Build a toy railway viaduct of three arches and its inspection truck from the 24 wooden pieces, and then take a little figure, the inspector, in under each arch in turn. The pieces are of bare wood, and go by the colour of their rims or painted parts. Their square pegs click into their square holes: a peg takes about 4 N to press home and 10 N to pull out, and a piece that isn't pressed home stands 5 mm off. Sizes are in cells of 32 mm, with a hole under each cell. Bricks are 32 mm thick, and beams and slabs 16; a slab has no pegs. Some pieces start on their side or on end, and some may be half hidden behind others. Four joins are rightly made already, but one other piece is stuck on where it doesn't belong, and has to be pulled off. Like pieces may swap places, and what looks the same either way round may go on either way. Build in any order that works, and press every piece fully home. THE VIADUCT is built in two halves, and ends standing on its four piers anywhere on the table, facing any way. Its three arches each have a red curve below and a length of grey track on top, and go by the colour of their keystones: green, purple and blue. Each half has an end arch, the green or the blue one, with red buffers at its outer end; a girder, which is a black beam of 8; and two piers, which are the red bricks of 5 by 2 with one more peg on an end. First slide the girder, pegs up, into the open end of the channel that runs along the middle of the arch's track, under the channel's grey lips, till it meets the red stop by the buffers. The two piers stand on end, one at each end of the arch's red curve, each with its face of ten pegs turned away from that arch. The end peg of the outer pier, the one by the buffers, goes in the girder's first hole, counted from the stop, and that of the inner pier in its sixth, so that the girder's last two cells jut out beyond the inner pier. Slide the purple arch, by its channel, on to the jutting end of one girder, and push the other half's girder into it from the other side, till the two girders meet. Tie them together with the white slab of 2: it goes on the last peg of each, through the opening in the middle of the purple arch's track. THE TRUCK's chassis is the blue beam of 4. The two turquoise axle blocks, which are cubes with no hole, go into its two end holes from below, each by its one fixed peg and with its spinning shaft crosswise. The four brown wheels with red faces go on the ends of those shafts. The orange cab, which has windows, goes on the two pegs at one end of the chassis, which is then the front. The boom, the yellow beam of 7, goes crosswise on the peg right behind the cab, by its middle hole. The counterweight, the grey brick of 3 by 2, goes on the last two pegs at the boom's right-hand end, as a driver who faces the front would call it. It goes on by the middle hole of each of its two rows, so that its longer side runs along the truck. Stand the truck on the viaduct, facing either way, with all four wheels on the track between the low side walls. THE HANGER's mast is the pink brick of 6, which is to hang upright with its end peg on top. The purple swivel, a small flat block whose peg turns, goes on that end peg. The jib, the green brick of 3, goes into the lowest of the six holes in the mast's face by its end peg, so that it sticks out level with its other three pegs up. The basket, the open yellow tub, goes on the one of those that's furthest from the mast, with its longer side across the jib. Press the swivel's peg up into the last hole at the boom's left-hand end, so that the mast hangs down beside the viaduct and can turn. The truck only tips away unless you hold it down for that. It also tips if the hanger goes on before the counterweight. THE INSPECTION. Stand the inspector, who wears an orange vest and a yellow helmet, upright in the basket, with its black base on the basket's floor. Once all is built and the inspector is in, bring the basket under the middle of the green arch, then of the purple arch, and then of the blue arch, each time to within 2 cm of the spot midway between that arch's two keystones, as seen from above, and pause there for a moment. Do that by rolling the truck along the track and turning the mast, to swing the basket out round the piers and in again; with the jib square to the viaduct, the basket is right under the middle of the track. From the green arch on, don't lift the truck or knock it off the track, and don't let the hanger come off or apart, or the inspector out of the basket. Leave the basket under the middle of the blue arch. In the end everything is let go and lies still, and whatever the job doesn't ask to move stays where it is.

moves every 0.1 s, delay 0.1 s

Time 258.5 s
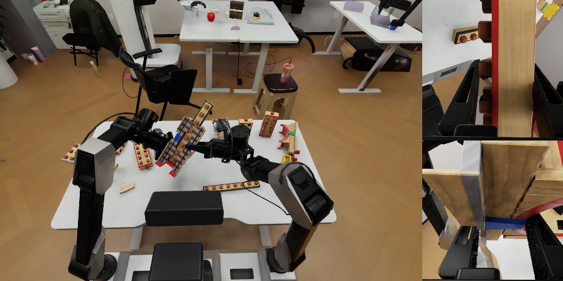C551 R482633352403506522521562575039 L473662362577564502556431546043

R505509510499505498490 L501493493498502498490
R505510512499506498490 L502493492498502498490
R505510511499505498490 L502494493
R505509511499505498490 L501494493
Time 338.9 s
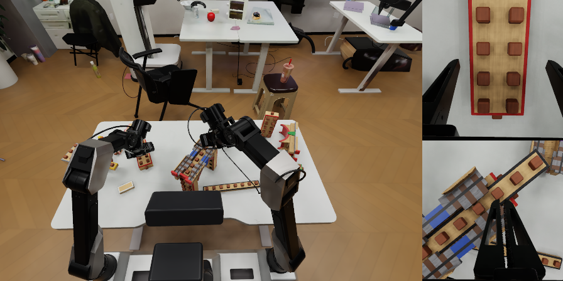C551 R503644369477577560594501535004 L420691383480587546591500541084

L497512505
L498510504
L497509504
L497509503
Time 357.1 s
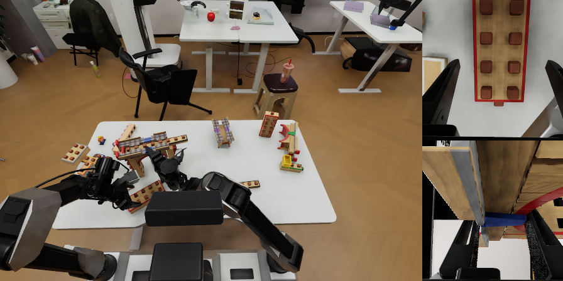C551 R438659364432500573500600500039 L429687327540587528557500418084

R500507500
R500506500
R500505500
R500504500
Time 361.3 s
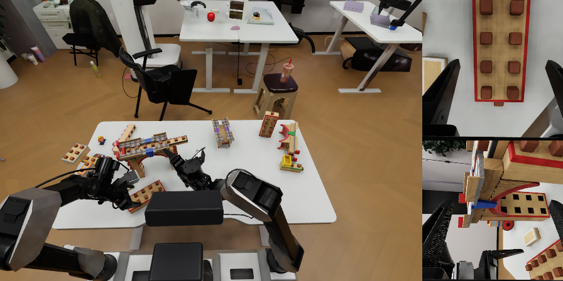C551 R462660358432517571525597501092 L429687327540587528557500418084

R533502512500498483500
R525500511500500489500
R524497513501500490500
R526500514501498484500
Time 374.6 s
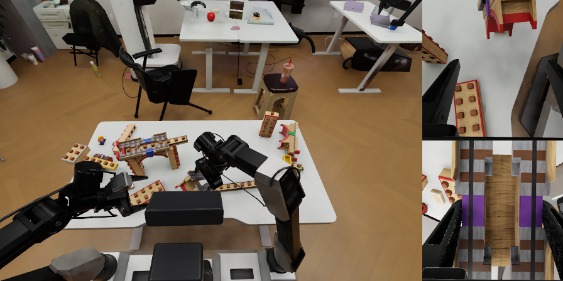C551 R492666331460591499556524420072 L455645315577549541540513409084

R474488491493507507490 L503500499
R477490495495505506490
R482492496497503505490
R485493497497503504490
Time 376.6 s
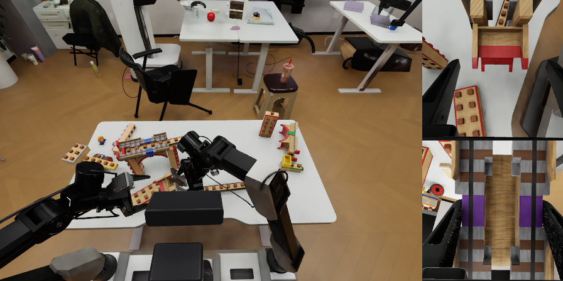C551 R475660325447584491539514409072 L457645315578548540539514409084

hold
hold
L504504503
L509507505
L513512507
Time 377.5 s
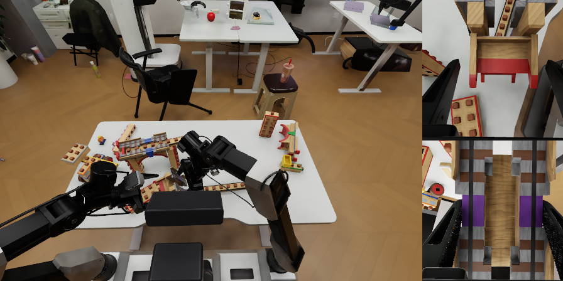C551 R475660325447584491539515409072 L463649319578547541539514409084

L508505503
L507505502
L505504502
L505503502
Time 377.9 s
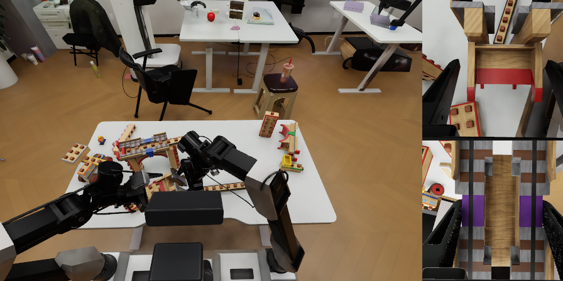C551 R475660325447584491539515409072 L465651320578547541539514409084

L506503502
L505503502
L502503501500500500460
L501501500500500500460
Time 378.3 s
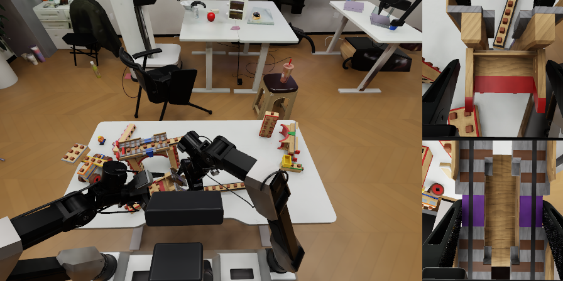C551 R475660325447584491539515409072 L467652321578547541539514409077

L500500500500500500460
L500500500500500500460
L500500500500500500460
L500500500500500500460
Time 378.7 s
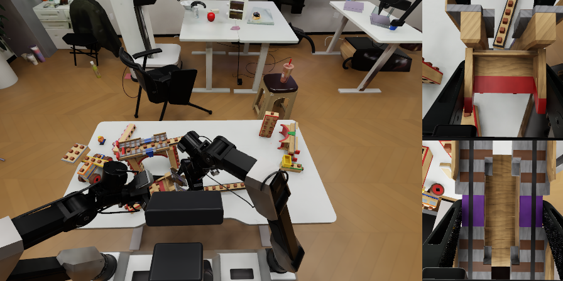C551 R475660325447584491539515409072 L467652321578547541539513409064

hold
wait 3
R500500500500500500521
R499500500499500500521
R500500500500500500517
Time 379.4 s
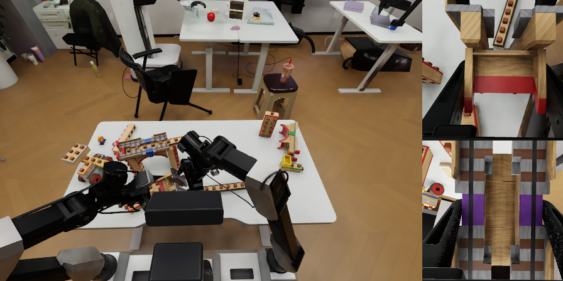C551 R475659325446584491539515409089 L467653321578548540539513409064

L500497501
R501503500 L500496500
R501503500 L500496500
L501497500
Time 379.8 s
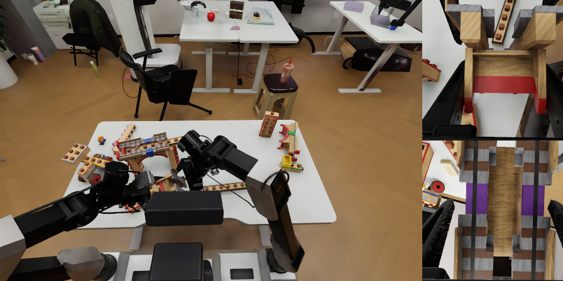C551 R475659325446584491539515409091 L467653321578549540539513409064

R504494501 L500498500
R508487501 L500498500
R511474503501502503476 L501493503498498497490
R513466504503504505476 L502488505496495494490
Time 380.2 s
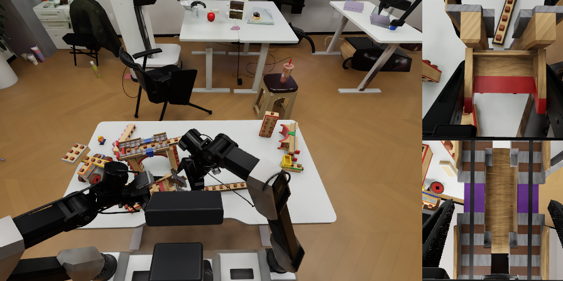C551 R477657325447584491539514409086 L467653321578548540540512409064

R510472503503504505486 L502490504497496495490
R508471502504505507500 L502488505496496494490
R507467501504507509500 L502483507494494492490
R507464501505507511500 L503482508494493492490
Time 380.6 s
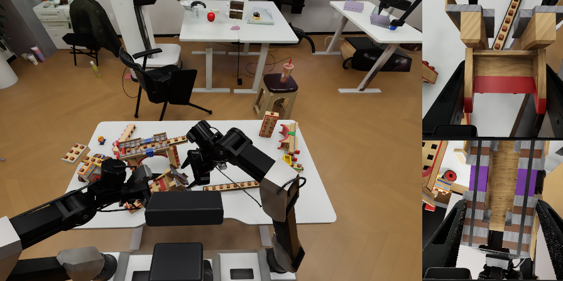C551 R481646327441580498531520407068 L468648322580543542546502411064

R509461500506508513500 L503480509493492491490
R511459499506509515500 L503479511491490489490
R513460499507510515500 L503477512491490488490
R516466502506512514500 L504474512491490488490
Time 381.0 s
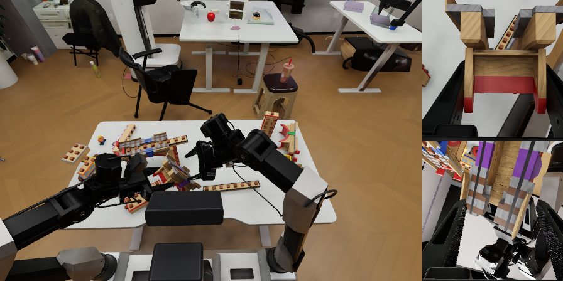C551 R484631328427568511514531406067 L469639325580537547556484418064

R516471503506513514500 L504472512492490488490
R516472503506513513500 L504473511491490488490
R516472502506512513500 L504475510490490488490
R515472503506512513500 L505475510491491488490
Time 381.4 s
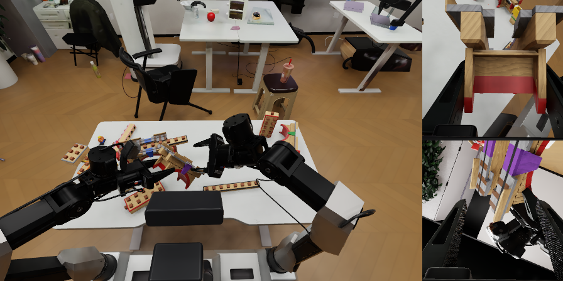C551 R490618329419551529491538408067 L470629330578529556563463432064

R509481504504509510500 L505478508493493489490
R503489504503506507500 L504483507494494492490
R499495505502504504500 L503487505495495494490
R499497503501503503500 L503489504496496495490
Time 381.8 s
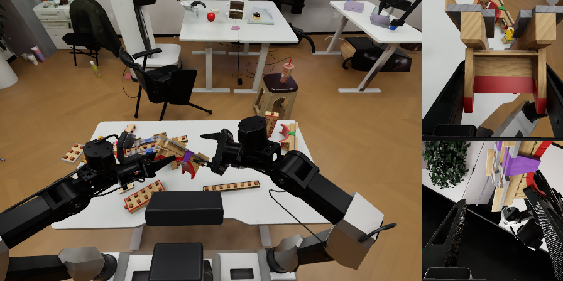C551 R493611332418538542474541412067 L471620333575523562563447443064

R499497501 L503492503497497496490
L502494503497498496490
L502494503497498497490
L502494504497497497490
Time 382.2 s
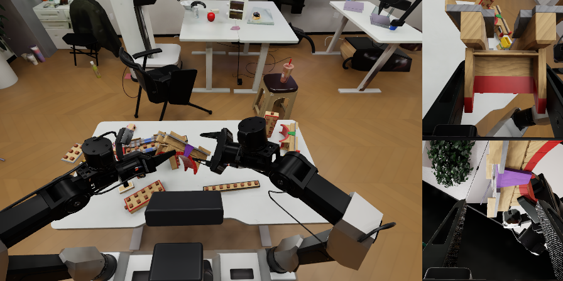C551 R492610332418536544472541413067 L472617334574521564562441448064

L502493504497497496490
L502497502498499498490
hold
hold
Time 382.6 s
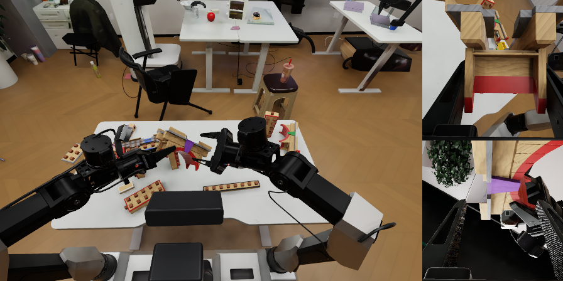C551 R492610332418536544472541413067 L472615335573520565561437452064

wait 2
R495504502
R490507505500501501500
R486512507
R484514508498501499500
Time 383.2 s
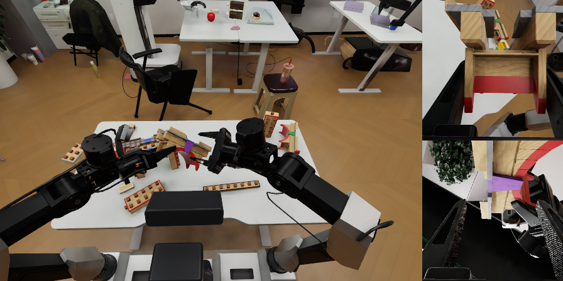C551 R490611333417534545470541414067 L472615336573521565561437452064

R487512507
R489508506
R490506506
R491505505
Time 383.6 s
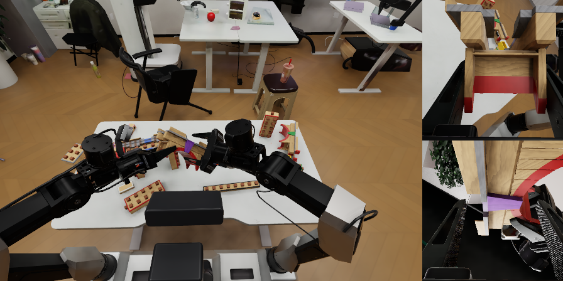C551 R486614335418535545470540413067 L472615336573521565561437452064

R492505504
R494503504
R494502504
R494503504
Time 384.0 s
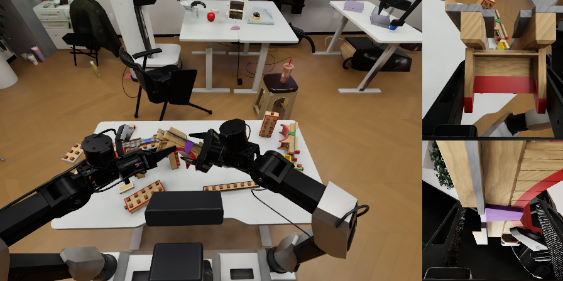C551 R483615337418536545470540413067 L472615336573521565561437452064

R494503503
R496503502500500500460
R498501501500500500460
R500501501500500500460
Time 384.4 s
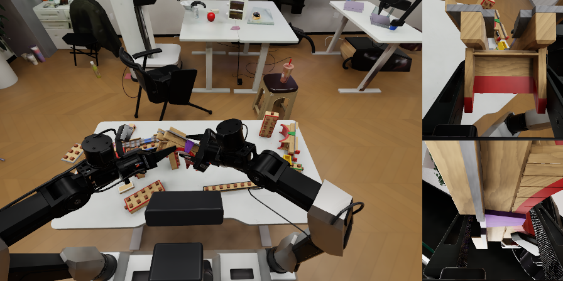C551 R481616337418535545470540413046 L472615336573521565561437452064

R500501501500500500463
R500501501500500500463
R500501501500500500463
hold
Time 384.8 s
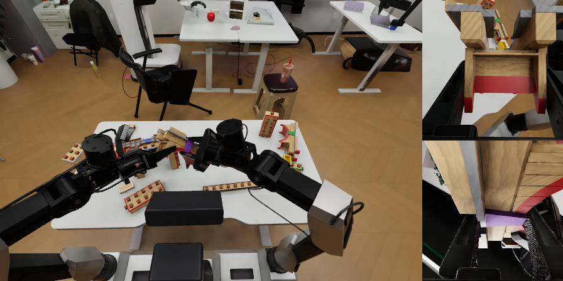C551 R481616337418535545470540413038 L472615336573521565561437452064

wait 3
L500499500500500500521
L500499500500500500521
L500500500500500500517
R500497500 L500505499
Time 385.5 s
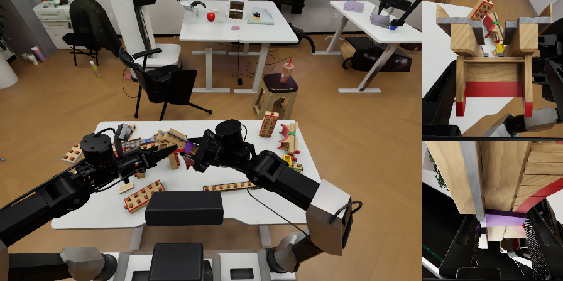C551 R481617338418537545470539413038 L472614336573519566560437451082

R500497500 L500504499
R500497500 L500503500
R500497499 L500502500
R504498502505499499490 L491498495
R509499504509498498490 L482493491
R513506511513499496490 L476488488
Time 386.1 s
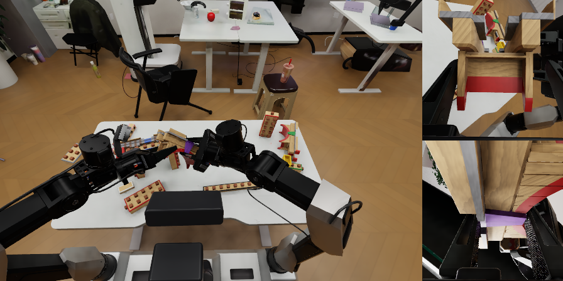C551 R482617338418535545472544415038 L471614334573520565560437451083

R514511516517500495490 L475488488
R512520522516501494490 L485492494
R509525526515502494490 L494496499
R506521520509502496490
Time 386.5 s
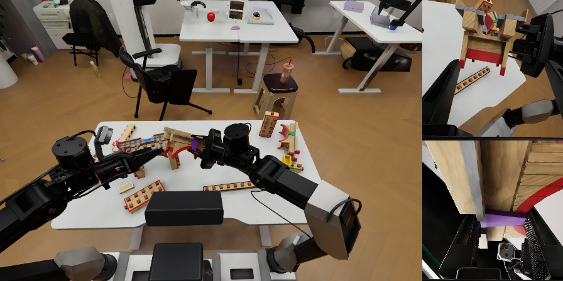C551 R486622346420527553475567430038 L464609330573519566560437451083

R506523519508503495490 L499502501
R508524523512503494490 L499502501
R508524522509503495490
R510529521508504495490
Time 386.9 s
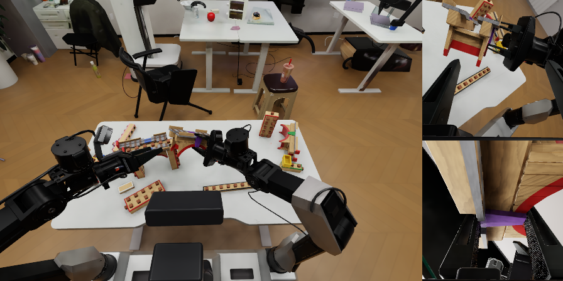C551 R488628353422523559477576440038 L464610330573519566560437451083

R511528522512503494490
R511526519510503494490
R513529518509504494490
R515529518512504493490
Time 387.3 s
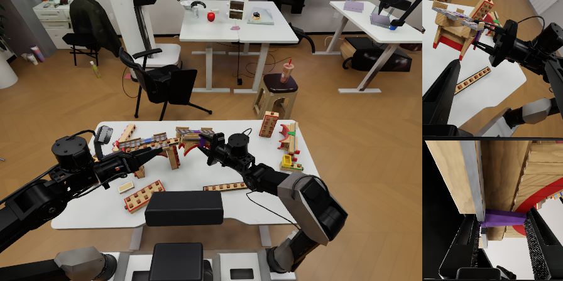C551 R491637361426518565481587454038 L464610330573519566560437451083

R513526515509504494490
R515528515509504494490
R518526516513504493490
R515523513507504494490
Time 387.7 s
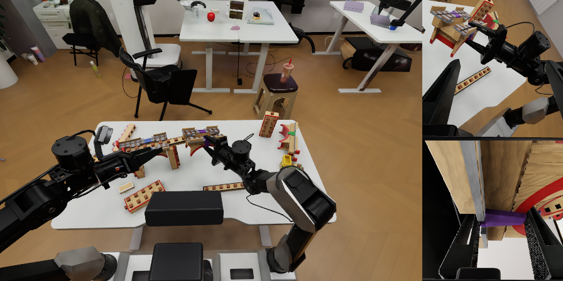C551 R497646367431511571486595471038 L464610330573519566560437451083

R511523516507504494490
R510518522513504493490
R509518519508503494490
R505519517505503495490
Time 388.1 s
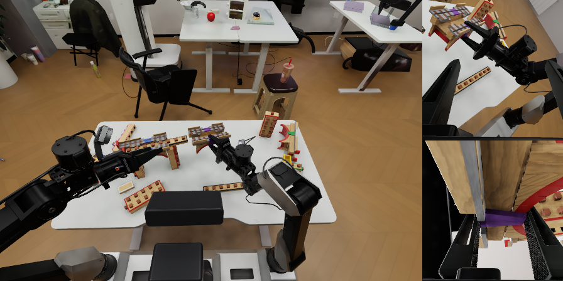C551 R501653374435505576493599486038 L464610330573519566560437451083

R501511517507503496490
R500512517506503497490
R501511515505502497490
R501507512504502497490
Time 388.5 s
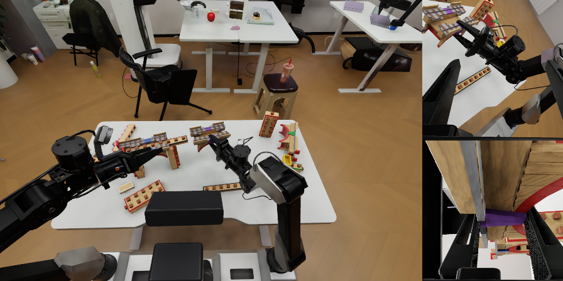C551 R501658380438502578497600495038 L464610330573519566560437451083

R502504509503502498490
R498502505
R495501503
R492501501502500500490
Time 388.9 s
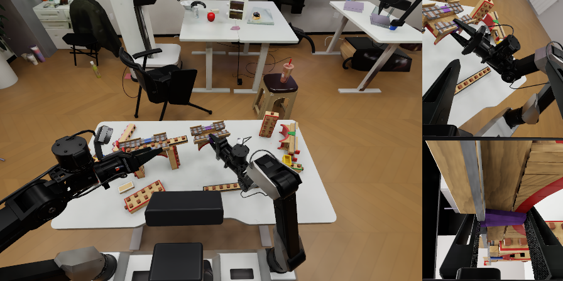C551 R501660383439501579499600498038 L464610330573519566560437451083

R491501499
R492501500
R495500500
R498499500
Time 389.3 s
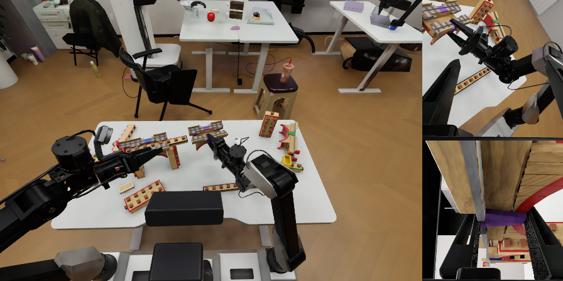C551 R498660383439500579499600499038 L464610330573519566560437451083

hold
hold
R497499499501500499490
R495498499501499498490
R493497498501498499490
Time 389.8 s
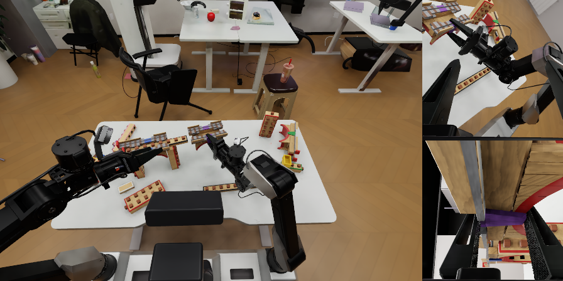C551 R498660383439500579500600500038 L464610330573519566560437451083

R494496498502498499490
R490496497
R487498496
R490500497
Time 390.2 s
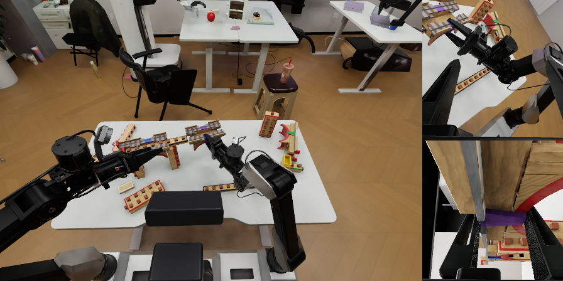C551 R495659382438499578501600502038 L464610330573519566560437451083

R495503498
R498503500
R498503500
R494502498
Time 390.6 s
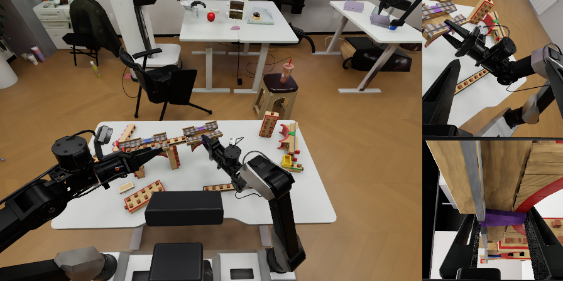C551 R493660382437500578501600502038 L464610330573519566560437451083

R491501497
R489501496
R490502497
R491502497
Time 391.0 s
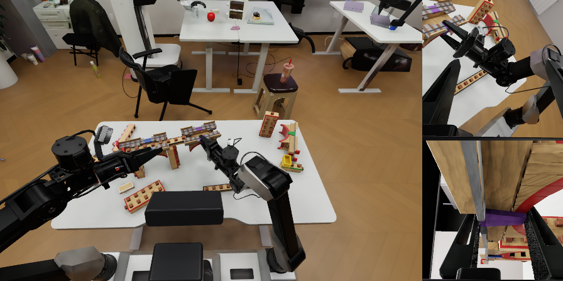C551 R490659381438499578501600502038 L464610330573519566560437451083

R491503497
R491503497
R493503498
R495503498
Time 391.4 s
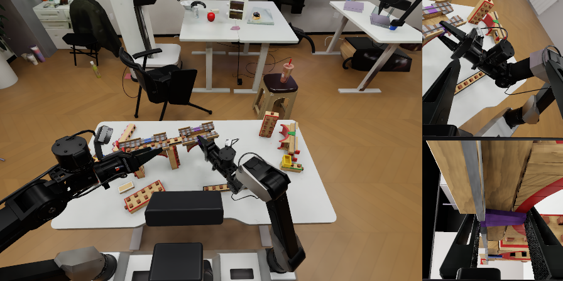C551 R488659380438499579501600502038 L464610330573519566560437451083

R496502498
R496502498
R496503498
R497503499
